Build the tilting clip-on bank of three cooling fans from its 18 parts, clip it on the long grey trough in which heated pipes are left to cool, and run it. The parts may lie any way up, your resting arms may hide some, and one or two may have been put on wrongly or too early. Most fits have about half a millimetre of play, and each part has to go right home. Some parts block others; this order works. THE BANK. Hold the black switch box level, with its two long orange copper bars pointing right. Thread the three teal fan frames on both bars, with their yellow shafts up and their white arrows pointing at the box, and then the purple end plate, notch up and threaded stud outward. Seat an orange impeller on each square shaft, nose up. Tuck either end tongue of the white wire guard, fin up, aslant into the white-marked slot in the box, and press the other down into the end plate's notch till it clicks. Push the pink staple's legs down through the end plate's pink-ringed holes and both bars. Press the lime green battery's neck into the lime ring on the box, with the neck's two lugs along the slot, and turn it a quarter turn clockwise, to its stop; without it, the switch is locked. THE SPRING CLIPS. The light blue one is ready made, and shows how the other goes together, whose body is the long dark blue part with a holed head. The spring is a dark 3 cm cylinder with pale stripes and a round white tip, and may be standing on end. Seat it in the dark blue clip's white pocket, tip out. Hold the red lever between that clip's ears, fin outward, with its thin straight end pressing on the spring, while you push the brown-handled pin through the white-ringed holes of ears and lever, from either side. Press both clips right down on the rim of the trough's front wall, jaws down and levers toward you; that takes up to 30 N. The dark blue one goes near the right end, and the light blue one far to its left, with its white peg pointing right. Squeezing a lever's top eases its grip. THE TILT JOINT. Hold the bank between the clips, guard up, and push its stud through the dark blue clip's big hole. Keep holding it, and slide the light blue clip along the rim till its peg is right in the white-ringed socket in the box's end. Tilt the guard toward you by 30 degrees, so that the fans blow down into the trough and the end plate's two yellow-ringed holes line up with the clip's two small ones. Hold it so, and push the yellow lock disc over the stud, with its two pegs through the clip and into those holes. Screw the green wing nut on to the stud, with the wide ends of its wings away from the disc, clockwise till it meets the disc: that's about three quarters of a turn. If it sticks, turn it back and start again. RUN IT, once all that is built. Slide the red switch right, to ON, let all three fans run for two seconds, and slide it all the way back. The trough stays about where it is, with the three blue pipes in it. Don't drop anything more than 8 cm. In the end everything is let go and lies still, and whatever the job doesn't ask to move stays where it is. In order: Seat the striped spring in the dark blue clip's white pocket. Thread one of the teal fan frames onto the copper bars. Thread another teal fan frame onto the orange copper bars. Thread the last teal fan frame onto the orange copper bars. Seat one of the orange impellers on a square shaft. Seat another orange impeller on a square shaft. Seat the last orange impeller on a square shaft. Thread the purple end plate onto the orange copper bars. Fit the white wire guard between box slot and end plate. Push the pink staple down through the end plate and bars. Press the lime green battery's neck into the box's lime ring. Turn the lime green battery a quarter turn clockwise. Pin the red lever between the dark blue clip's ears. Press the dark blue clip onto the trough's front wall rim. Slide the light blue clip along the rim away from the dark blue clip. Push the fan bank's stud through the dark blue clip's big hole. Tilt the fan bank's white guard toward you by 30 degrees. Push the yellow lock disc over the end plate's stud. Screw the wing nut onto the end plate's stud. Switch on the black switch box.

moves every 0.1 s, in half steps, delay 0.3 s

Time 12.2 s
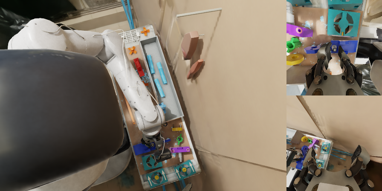C579 R557712195573554542551499414121e438704171 L514756238509589455405494469016e468693335

L501504504502498501489
L501506503
L499508502
L499508502502492501490
L499508504502486501490
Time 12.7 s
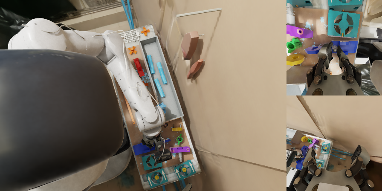C579 R557712195573554542551499414121e438704171 L514756238509589456405494469011e468693334

L496508505500484500490
L496508505500482500490
L496508505501482503490
L494508504501482503490
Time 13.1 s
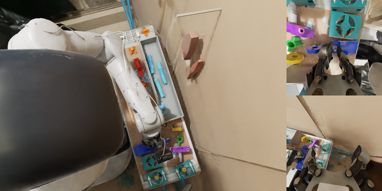C579 R557712195573554542551499414121e438704171 L514756238513589456408494461011e467694333

L494508504502482501490
L494508504502482501490
L494508506501490503490
L495504502
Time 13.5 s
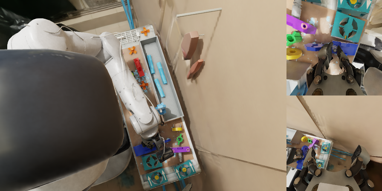C579 R557712195573554542551499414121e438704171 L515757238519589458414494449011e464695333

hold
hold
hold
R495516502475482493500 L498500499500500500514
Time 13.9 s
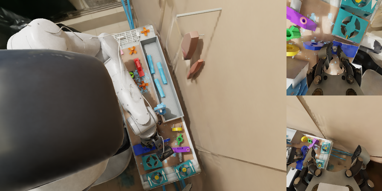C579 R557712195573554542551499414121e438704170 L514758239520589460416494445011e463696333

R490532505450464487500 L498500499500500500508
R486538510443456486500 L500500500500500500505
R486534510443456486500
R487528508451460489500e506454415 L499468504
R486524510457462491500e512442405 L497436508
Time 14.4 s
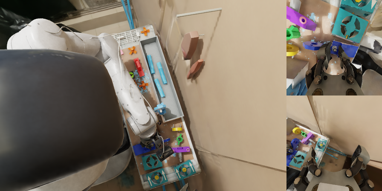C579 R556716195569560540566471430121e438701164 L514758239520589460416494445019e463696333

R486522504460464492500 L474432531495502496500
R487518506468468493500 L450448559490506492500
R490516505472472494500e524444432 L430474577489508494500
R488516504472472496500e531432424 L427484580489508494500
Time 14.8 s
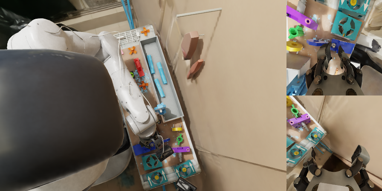C579 R554721196564567537577447463121e440693149 L512748241520589458416494446019e460694339

R487518502470470496500 L430490585487506493481
R488516504472470494500 L433490589487506493481e392442591
R485518505466464494460e545428444 L439494595489506494491e392426583
R483520507460456492460e562410437 L443496596487506493500
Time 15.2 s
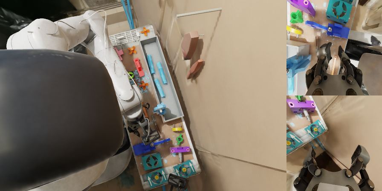C579 R553723197561571536579440486121e445683139 L500744255522584450413494451014e448689355

R478524507454446492460 L453500604490506492500
R475526506451442494460 L459502611490506492500
R473524505453440494460 L473502613490506492500
R472524507455440495464e578416479 L482508617492506493500
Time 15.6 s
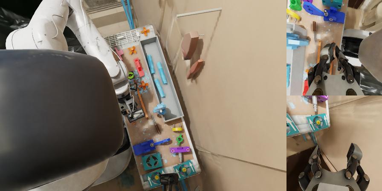C579 R550727198555577532571437530078e455668128 L487742275524576439410495458000e427670373

R473522505457438495479e574424488 L492510618491506490500
R470524506457436495491 L497510618491504490500
R471524505461438497500 L503512607494504494500
R468522506465440498500 L505514593494504494500
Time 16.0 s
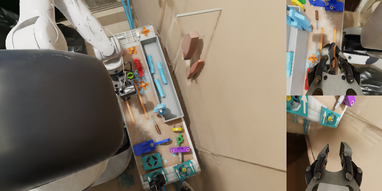C579 R546731199546584528545451575028e468655124 L482741296525567430407497464000e419651380

R476516502471450498500 L509516571494502494500
R478514503478460501500 L507520558497500497500
R482512504481464500500 L505510527
R482512502483466500500 L505504510
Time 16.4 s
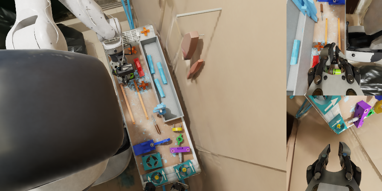C579 R541735199539589523511471595027e476648124 L483743313526562426406500467000e417645381

R482510504483466500500
R482510502483466500500
R482512509484466503500
R489506502491478501500
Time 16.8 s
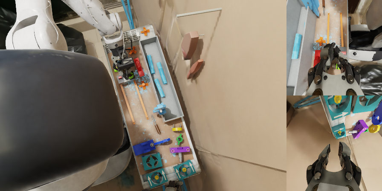C579 R537738199533593519482486597027e481645125 L483744318526561425406500467000e417646381

R498500495491474497500
R497500497489466496500
R491502495484464498500e568422537
R484508497483464500500e571428546
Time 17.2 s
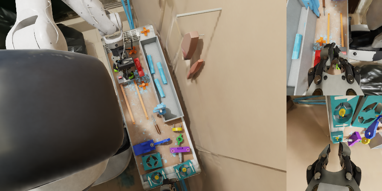C579 R533740201527595518463493593027e488640127 L483744318526561425406500467000e417646381

R479514495482462502500
R476514496484460503500
R477514498487462502500e562442564
R478514496485462501500e565442576
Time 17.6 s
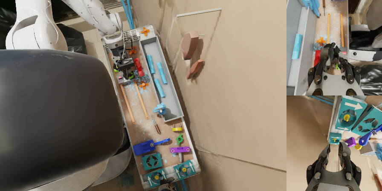C579 R531741200525596515444501583027e498628133 L483744318526561425406500467000e417646381

R475514493484460503500
R476514496486460504500
R476514496486462504500e553458595
R476514496488460504500e551462607
